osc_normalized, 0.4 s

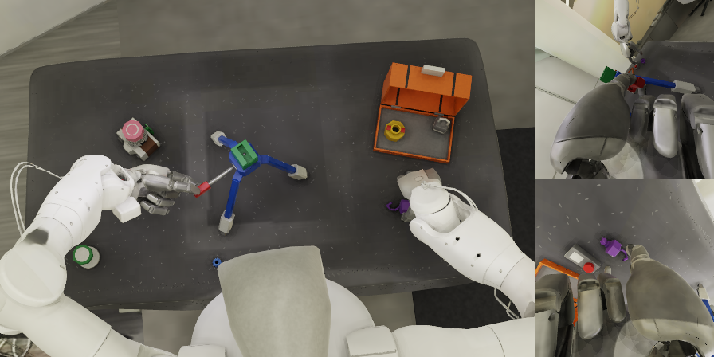R 350 -334 62, -17 -12 -98, -97 21 15, 51, tips -53 -67 198, -50 -126 197, -23 -77 97, -4 -81 91, 15 -88 82. L 397 146 200, -40 -92 -5, 21 -4 -98, 15, tips -41 85 194, -40 109 194, -21 75 100, -1 76 94, 18 83 84. Camera 75 26 1538, 24 -2 -97, -10 -100 0

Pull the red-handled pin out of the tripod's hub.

[0.000, 0.000, 0.000, 0.000, 0.000, 0.000, -0.11, 0.000, 0.000, 0.000, 0.000, 0.000, 0.000, 0.000, 0.000, 0.000, 0.000, 0.000, 0.000, 0.000, 0.000, 0.000, 0.046, 0.101, 0.007, 0.105, -0.081, 0.063, 1.00, 0.000, 0.000, 0.000, 0.000, 0.000, 0.000, 0.000, 0.000, 0.000, 0.000, 0.000, 0.000, 0.000, 0.000, 0.000]
